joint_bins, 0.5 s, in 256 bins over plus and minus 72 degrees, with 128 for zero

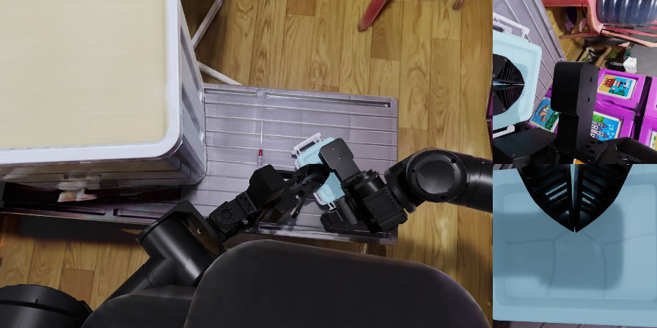R joints -62 -54 99 -122 -122 46 -61, 220 -166 9, 0 0 -100, 58 -82 0, 64. L joints 20 22 -37 -127 6 26 -12, 278 -99 101, 51 -79 -33, -80 -58 17, 0. Camera 146 43 832, 19 2 -98, 8 -100 0

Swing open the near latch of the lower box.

126 127 127 125 124 128 125 255 129 129 129 123 128 132 128 0
